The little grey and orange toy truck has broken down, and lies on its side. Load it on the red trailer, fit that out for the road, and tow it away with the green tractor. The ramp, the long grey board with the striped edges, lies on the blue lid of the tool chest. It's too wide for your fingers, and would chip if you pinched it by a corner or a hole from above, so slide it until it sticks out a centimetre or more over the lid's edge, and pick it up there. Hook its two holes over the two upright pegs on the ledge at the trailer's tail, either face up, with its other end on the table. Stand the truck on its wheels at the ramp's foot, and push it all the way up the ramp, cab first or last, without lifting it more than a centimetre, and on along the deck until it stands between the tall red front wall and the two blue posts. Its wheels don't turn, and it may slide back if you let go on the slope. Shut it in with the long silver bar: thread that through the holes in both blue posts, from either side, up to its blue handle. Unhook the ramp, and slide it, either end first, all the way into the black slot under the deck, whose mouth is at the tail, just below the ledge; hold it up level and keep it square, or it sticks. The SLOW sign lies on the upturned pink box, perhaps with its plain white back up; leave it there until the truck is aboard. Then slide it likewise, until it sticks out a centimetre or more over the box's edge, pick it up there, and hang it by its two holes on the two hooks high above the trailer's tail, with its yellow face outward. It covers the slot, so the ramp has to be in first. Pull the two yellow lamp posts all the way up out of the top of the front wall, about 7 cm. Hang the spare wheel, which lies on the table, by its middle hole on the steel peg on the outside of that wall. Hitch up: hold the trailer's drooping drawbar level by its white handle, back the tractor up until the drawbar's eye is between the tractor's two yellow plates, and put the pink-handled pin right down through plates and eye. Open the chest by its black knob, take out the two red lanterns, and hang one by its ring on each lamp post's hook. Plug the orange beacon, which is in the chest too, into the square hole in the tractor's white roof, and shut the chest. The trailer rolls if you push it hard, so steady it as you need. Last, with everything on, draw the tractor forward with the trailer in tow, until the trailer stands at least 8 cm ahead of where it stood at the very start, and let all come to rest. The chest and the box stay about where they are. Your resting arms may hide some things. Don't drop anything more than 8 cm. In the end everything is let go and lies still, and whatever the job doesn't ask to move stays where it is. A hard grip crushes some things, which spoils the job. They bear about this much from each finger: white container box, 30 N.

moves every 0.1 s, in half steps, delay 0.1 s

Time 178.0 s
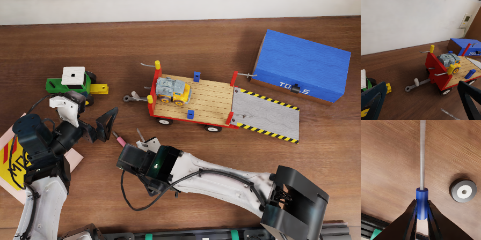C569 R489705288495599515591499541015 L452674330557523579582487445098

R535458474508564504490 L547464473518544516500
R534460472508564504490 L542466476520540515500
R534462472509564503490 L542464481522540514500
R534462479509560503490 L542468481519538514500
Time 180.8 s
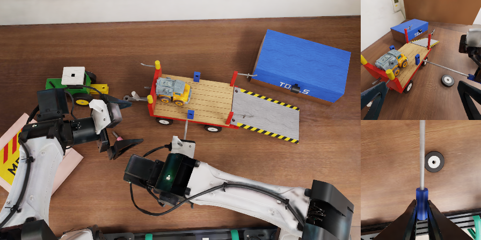C569 R499694284504598521599499486015 L473672316589533530532501405098

hold
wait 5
R503502505498502501490
R505502511
R507502514497504499490
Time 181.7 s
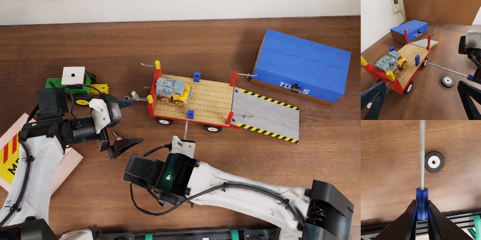C569 R499694285504598521599499485015 L473672316590533530531501405098

R507504517
R506504515497502499490
R502504511
R499504506
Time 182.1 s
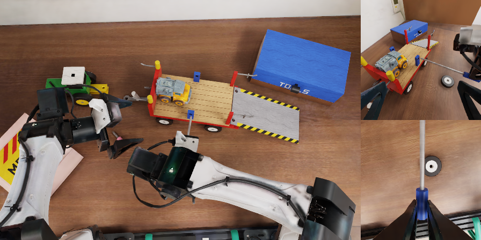C569 R501694287505598521598499483015 L473672316590533530531501405098

R497504502
R496504501
R496504501
R496502501
R496502501
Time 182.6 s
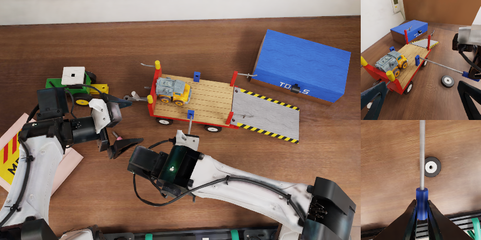C569 R501694288505598521599499483015 L473672316590533530531501405098

R496502501
R496502501
R497502502
hold
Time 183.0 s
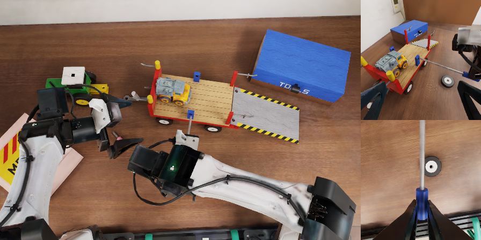C569 R501694288504598520599499483015 L473672316590533530531501405098

hold
hold
hold
hold
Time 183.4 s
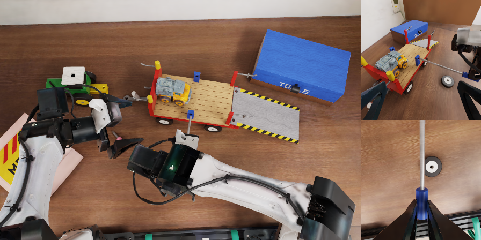C569 R501694288505598520599499483015 L473672316590533530531501405098

hold
hold
R498500501498502501490
R496500501
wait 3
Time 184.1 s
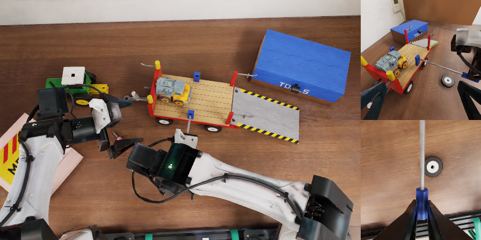C569 R500694288504598519599499483015 L473672316589533530531501405098

hold
R501500502
R502500506
R503500508
R502500511
R501500509
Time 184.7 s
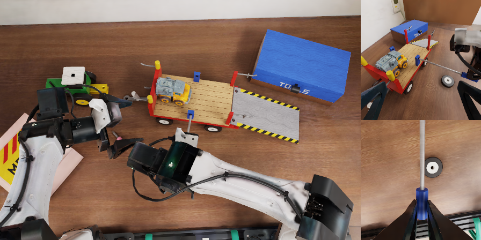C569 R500694289504598519598499482015 L473672316589533530531501405098

R501500509
R501500509
R502500511
R503500508
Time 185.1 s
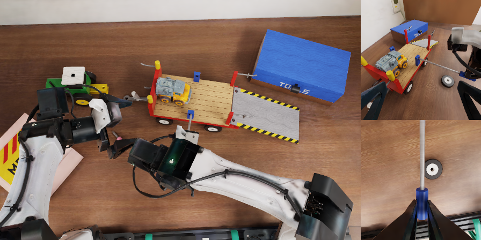C569 R501694290504598519598499482015 L473672316589533530531501405098

R501500504
hold
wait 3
R505500521
R507500539
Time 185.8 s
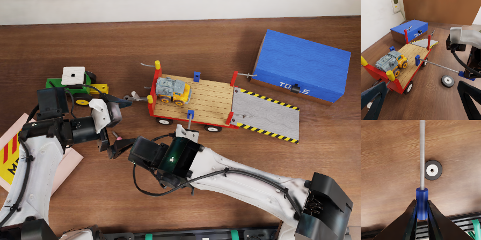C569 R501694291504598519598499482015 L473672316589533530531501405098

R509500552
R509500552
R511500551
R511500551
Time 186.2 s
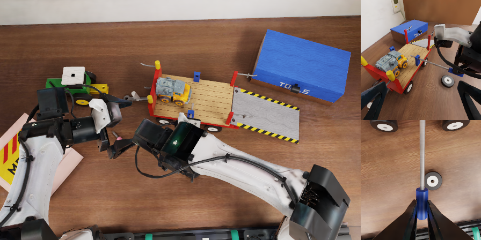C569 R502694300504598519598500481015 L473672316589533530531501405098

R509498552
R509498552
R506498534
R505500528
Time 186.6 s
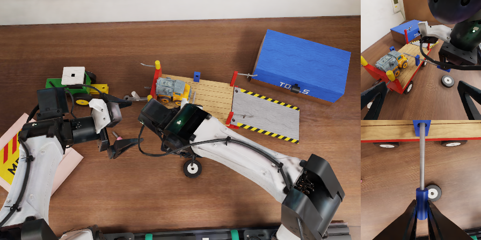C569 R503694309504598518598500481015 L473672316589533530531501405098

R505498528
R506500530
R504500519
R503498515
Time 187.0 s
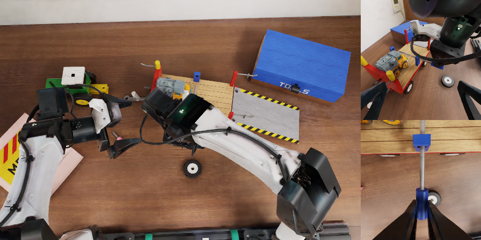C569 R504694314504598519598499482015 L473672316589533530531501405098

R500498514
R501500516
R503498515
R503498515
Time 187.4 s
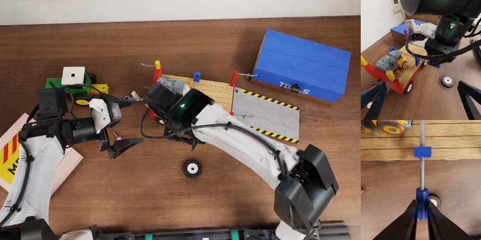C569 R505694316504598519598500482015 L473672316589533530531501405098

R503498515
R501498509
hold
hold
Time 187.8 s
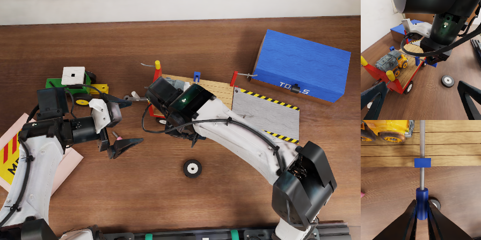C569 R505694318504598519598500482015 L473672316589533530531501405098

hold
R501498504
R502498511
R502498518
R504498519
